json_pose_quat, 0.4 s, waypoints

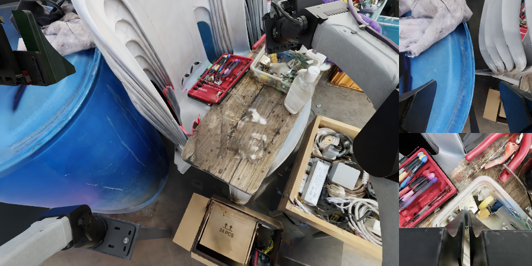R 591 -57 101, 68 31 -67, 40 -92 -2, 4. L 276 364 305, 82 1 -57, 2 -100 0, 87. Camera 62 0 558, 42 18 -89, 20 -97 -10
{"right": {"position": [0.591, -0.057, 0.101], "rotation": [0.091, -0.894, -0.184, -0.399], "gripper": 0.004}, "left": {"position": [0.276, 0.364, 0.305], "rotation": [0.002, -0.887, -0.008, -0.462], "gripper": 0.087}}

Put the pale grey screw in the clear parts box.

{"right": {"position": [0.600, -0.064, 0.086], "rotation": [0.083, -0.896, -0.178, -0.399], "gripper": 0.000}, "left": {"rotation": [0.002, -0.887, -0.007, -0.462]}}
